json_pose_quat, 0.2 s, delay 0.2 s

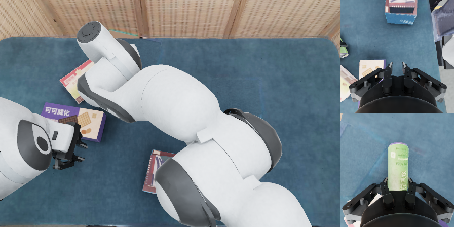R 583 202 25, 7 -14 -99, -90 -43 0, 53. L 303 293 105, -1 -26 -97, -100 5 0, 30. Camera 177 0 861, 35 4 -94, 11 -99 0
{"right": {"position": [0.583, 0.202, 0.025], "rotation": [0.041, 0.842, -0.534, 0.064], "gripper": 0.053}, "left": {"position": [0.303, 0.293, 0.105], "rotation": [0.093, 0.684, -0.718, 0.089], "gripper": 0.030}}

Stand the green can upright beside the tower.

{"right": {"position": [0.583, 0.199, 0.049], "rotation": [0.041, 0.842, -0.534, 0.066], "gripper": 0.014}}
